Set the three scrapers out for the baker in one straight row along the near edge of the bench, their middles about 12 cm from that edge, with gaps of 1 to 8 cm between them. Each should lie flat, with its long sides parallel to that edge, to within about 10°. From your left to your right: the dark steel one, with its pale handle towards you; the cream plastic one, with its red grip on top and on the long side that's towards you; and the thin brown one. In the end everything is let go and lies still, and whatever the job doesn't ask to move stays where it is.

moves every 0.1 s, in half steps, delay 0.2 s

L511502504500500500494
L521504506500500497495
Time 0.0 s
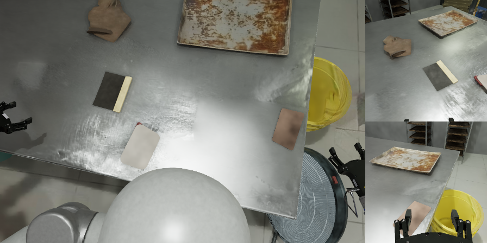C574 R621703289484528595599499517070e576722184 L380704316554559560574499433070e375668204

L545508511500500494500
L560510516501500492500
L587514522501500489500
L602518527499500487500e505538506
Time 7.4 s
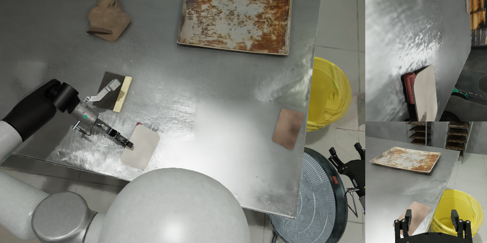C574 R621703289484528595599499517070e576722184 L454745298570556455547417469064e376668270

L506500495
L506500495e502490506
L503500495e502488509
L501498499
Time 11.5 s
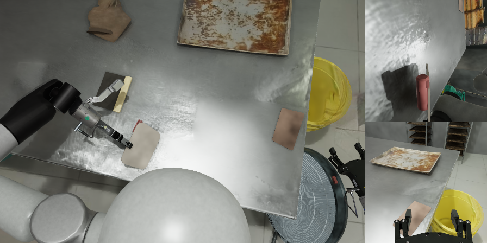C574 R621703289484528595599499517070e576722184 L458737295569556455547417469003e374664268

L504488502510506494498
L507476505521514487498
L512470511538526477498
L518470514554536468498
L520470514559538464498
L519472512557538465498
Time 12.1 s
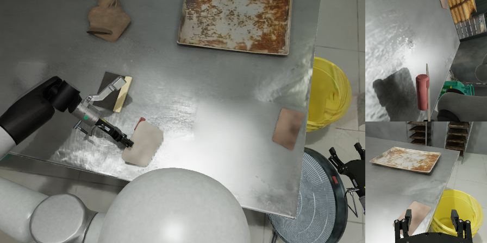C574 R621703289484528595599499517070e576722184 L460733296570556456529422445003e374663267

L519474512559540467498
L520474514560540468498
L519478512558538470498
L519482512560538468498
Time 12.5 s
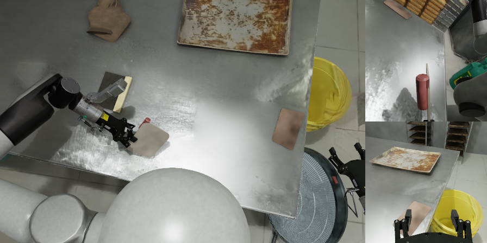C574 R621703289484528595599499517070e576722184 L464727299573556460490452413003e373662266

L519490512561538470498
L520498514561538472498
L520506514561540472498
L522510513561540472498
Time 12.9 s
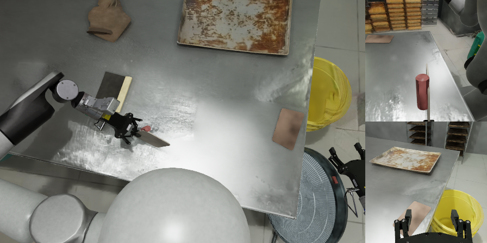C574 R621703289484528595599499517070e576722184 L468724302575557465457501410003e373663266

L522518513560540474498e506524510
L522522513561540475498e509528510
L522528510560538474498
L521530508558540475498
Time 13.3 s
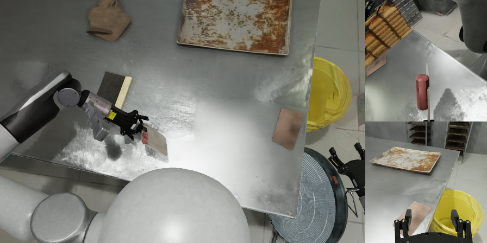C574 R621703289484528595599499517070e576722184 L472726306576558469438549439003e375665268

L522530510559540477498
L523528511561540478498
L519528507551534482498
L517530504542528484498e510542499
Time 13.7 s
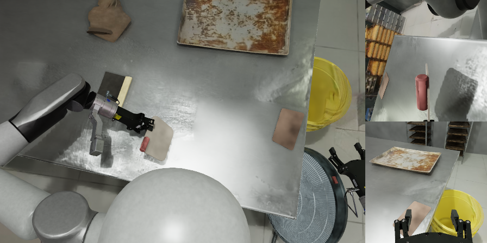C574 R621703289484528595599499517070e576722184 L476733309577558474438577489003e377671270

L511530498519514491498
L505530493
L502530496
L501530499
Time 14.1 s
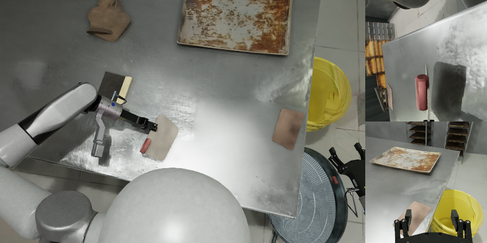C574 R621703289484528595599499517070e576722184 L479738310578558476445581518003e378677271

L501524499
L497524497
L496520498
L495516497
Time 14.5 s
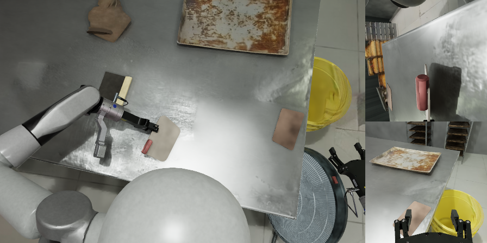C574 R621703289484528595599499517070e576722184 L480742310579556476446583517004e379679271

L495514497
L495514497
L495514497
L495512497
L496510496
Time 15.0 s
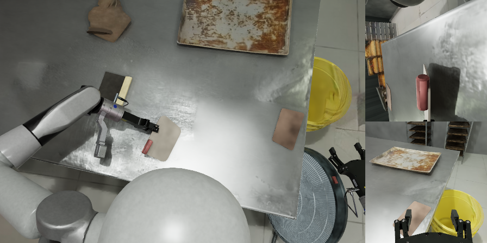C574 R621703289484528595599499517070e576722184 L480742310579556476446583517004e379679271

L496510496
L496508498
L496508498
L497508497
L497506497
L497506497
L497506497
L497506497
L497506497
L497506497
L497504497
L497504497
L497504497
L497504497
L497504497500502500540
L499504499500502500540
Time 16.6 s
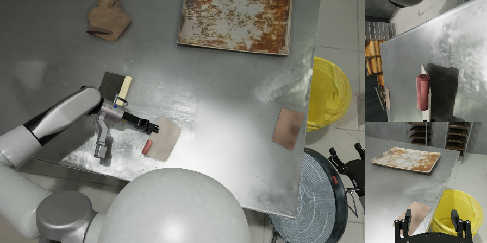C574 R621703289484528595599499517070e576722184 L479743310579557476446582517005e379680271

L504492502500500497540
L505490503500500497531
L503494503500500497519
L501496501501500499509
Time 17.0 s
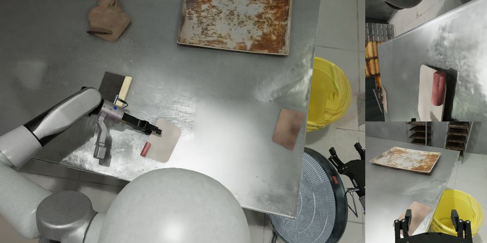C574 R621703289484528595599499517070e576722184 L479745309578558475445582517050e379680271

hold
hold
hold
hold
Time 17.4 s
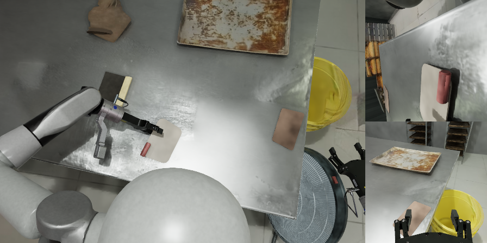C574 R621703289484528595599499517070e576722184 L479744309578557475446582518063e379680271

L494500502
L490500504
L481502506
L477502507
L473494508
L473486508
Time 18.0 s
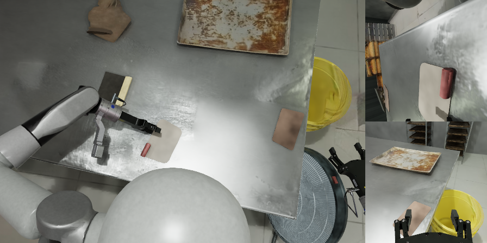C574 R621703289484528595599499517070e576722184 L476744310578557475446582518063e379679271

L474480510e492474499
L478476509e492472499
L487484506
L496494501
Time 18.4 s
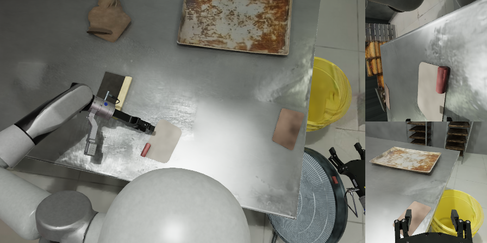C574 R621703289484528595599499517070e576722184 L471741312578557475446582517063e377676270

hold
hold
hold
L501498499498502504481
L503496500499506508481
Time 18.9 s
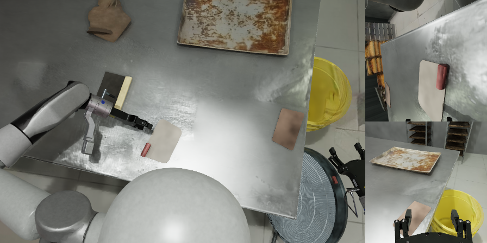C574 R621703289484528595599499517070e576722184 L470740312578557476445582518063e377674270

L505490503499512514488
L505484503497516521500
L505482503501518528500
L501482504506520534500
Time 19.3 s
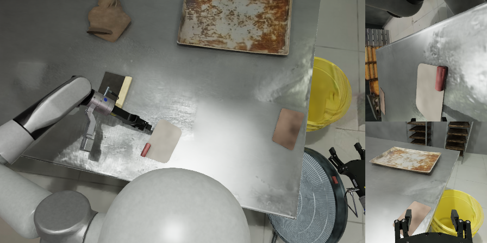C574 R621703289484528595599499517070e576722184 L470739312571563470440577519046e379673273

L503488495512518538500
L502496485516516539500
L502506472523510541500
L499514466529506541500
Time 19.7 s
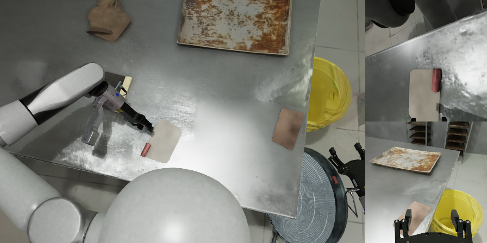C574 R621703289484528595599499517070e576722184 L470737310549580465424559529046e384661283

L498518456529504539500
L500520455530502537500
L500518457526504533500
L500514460522504528500
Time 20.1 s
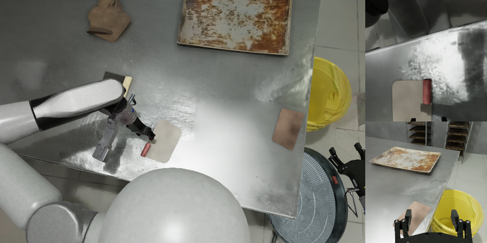C574 R621703289484528595599499517070e576722184 L469741304521596483412526539046e387654287

L499512472516502521500
L501510477510504515500
L499506490507502507500
L502502493e512484508
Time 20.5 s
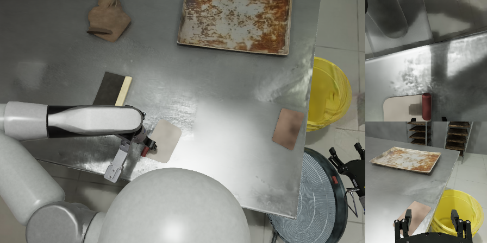C574 R621703289484528595599499517070e576722184 L469744298504600497409505542046e393652292

Le510484505
hold
hold
hold
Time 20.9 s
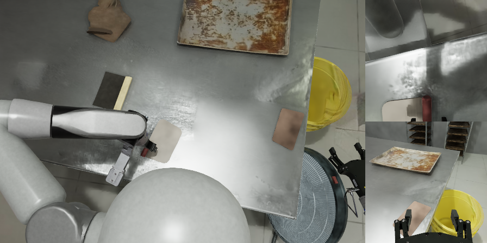C574 R621703289484528595599499517070e576722184 L469744297500600500410500543046e396650294

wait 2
L501506499
L503510500500498500500
L504522499
L504530499500498503500e525492516
L502530496e523488514
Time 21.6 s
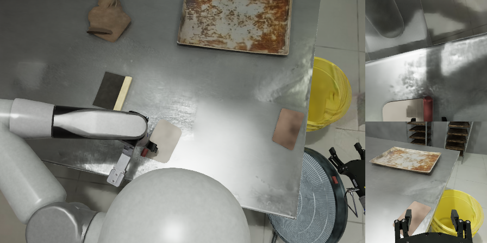C574 R621703289484528595599499517070e576722184 L470746297501600500409500542046e397650294

L500522503
L498514504
L499510501
L499506501
